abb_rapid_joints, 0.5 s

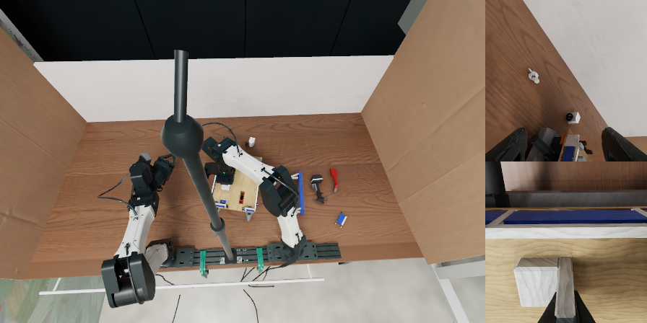R joints 42 114 99 -75 0 -37, 285 6 130, 0 0 -100, 98 -20 0, 9. L joints 8 58 31 6 24 -57, 344 229 224, 90 -29 -33, 16 -48 86, 53. Camera -149 -35 1010, 51 -3 -86, -5 -100 0
T_ROB_R: MoveAbsJ [42.0,114.3,99.3,-74.6,-0.1,-36.8], vmax, fine, tool0;
T_ROB_R: g_MoveTo 9.0;
T_ROB_L: MoveAbsJ [7.9,57.9,31.4,5.7,23.9,-57.2], vmax, fine, tool0;
T_ROB_L: g_MoveTo 53.1;

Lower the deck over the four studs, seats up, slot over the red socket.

T_ROB_R: MoveAbsJ [41.7,113.9,98.9,-74.1,-0.6,-37.2], vmax, fine, tool0;
T_ROB_R: g_MoveTo 19.4;
T_ROB_L: g_MoveTo 52.1;
